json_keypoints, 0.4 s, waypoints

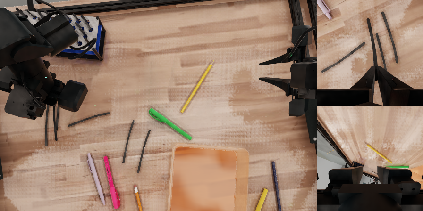R 124 -268 117, 24 75 -61, -94 3 -34, 30. L 113 233 90, -35 9 -93, 39 92 -6, 3. Camera 5 -8 699, 11 -1 -99, -11 -99 0
{"right": {"points": [94.7, -357.8, 190.9, 147.4, -268.4, 125.7, 100.7, -267.1, 108.7]}, "left": {"points": [154.9, 223.0, 202.2, 117.8, 244.1, 89.4, 108.7, 222.7, 90.8]}}

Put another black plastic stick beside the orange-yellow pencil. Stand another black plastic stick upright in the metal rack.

{"right": {"points": [94.5, -357.8, 190.9, 147.3, -268.4, 125.8, 100.7, -267.1, 108.7]}, "left": {"points": [175.3, 246.2, 285.4, 205.3, 254.6, 169.1, 196.3, 236.8, 167.2]}}
